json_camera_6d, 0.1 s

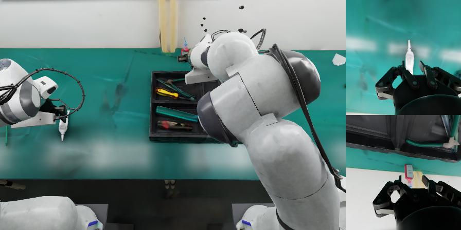R 79 -272 986, -13 -26 96, -98 15 -9, 70. L -484 24 877, 0 47 88, -99 11 -6, 51. Camera 847, 1 -47 -88
{"right": {"position": [0.079, -0.272, 0.986], "rotation": [0.120, 0.954, 0.273, -0.985, 0.149, -0.091], "gripper": 0.070}, "left": {"position": [-0.484, 0.024, 0.877], "rotation": [0.128, 0.877, -0.463, -0.992, 0.113, -0.059], "gripper": 0.051}}

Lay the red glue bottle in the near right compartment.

{"right": {"position": [0.075, -0.284, 0.984], "rotation": [0.137, 0.944, 0.299, -0.980, 0.174, -0.101], "gripper": 0.070}, "left": {"position": [-0.484, 0.024, 0.877], "rotation": [0.127, 0.877, -0.463, -0.992, 0.113, -0.058], "gripper": 0.052}}
